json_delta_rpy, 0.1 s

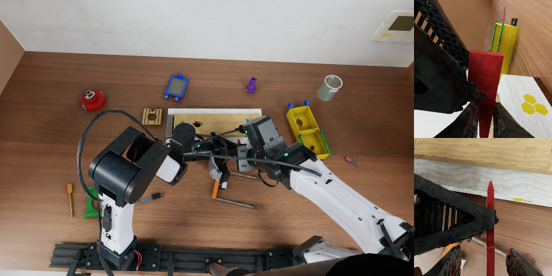R 277 -81 132, 44 23 -87, 21 -97 -15, 34. L 305 -66 104, 18 -97 -14, -17 10 -98, 11. Camera -32 33 836, 45 0 -89, 3 -100 2

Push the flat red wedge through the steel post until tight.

{"right": {"position": {"x": -0.1, "y": -0.3, "z": 0.0}, "rotation": {"roll": -0.3, "pitch": 0.0, "yaw": 0.0}}, "left": {"grip": 0.00}}
